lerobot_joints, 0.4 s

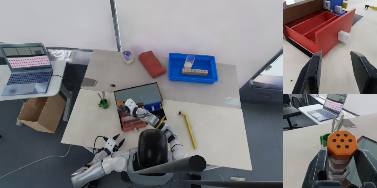R joints -59 -1 44 18 36 25 5, 331 189 141, 44 87 -21, 89 -45 0, 30. L joints 55 70 -13 -21 -35 -46 -7, 142 166 79, 80 -55 -26, -57 -82 0, 36. Camera -101 41 1093, 48 2 -88, 7 -100 1
{"right_j1.pos": -58.5, "right_j2.pos": -1.4, "right_j3.pos": 43.9, "right_j4.pos": 18.2, "right_j5.pos": 36.1, "right_j6.pos": 25.1, "right_j7.pos": 4.9, "right_grip.pos": 36, "left_j1.pos": 55.4, "left_j2.pos": 70.4, "left_j3.pos": -13.2, "left_j4.pos": -21.1, "left_j5.pos": -35.2, "left_j6.pos": -46.3, "left_j7.pos": -6.7, "left_grip.pos": 44}

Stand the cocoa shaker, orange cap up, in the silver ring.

{"right_j1.pos": -57.2, "right_j2.pos": -1.8, "right_j3.pos": 45.0, "right_j4.pos": 18.2, "right_j5.pos": 35.0, "right_j6.pos": 23.6, "right_j7.pos": 5.0, "right_grip.pos": 0, "left_j1.pos": 46.9, "left_j2.pos": 69.2, "left_j3.pos": -16.2, "left_j4.pos": -22.0, "left_j5.pos": -36.2, "left_j6.pos": -39.3, "left_j7.pos": -5.8, "left_grip.pos": 0}
